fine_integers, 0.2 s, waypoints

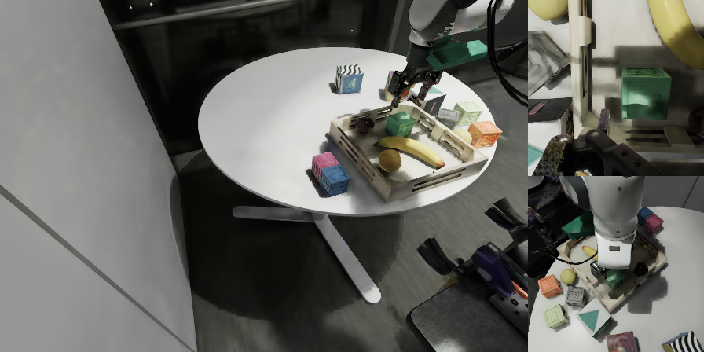R 603 -96 110, 0 0 -100, 10 100 -1, 83. Camera 147 533 547, 65 -25 -72, -42 -90 -7
60279,-9570,11025,-1553,-31346,77,8265

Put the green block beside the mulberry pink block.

60372,-9599,10669,-1469,-31336,51,8332
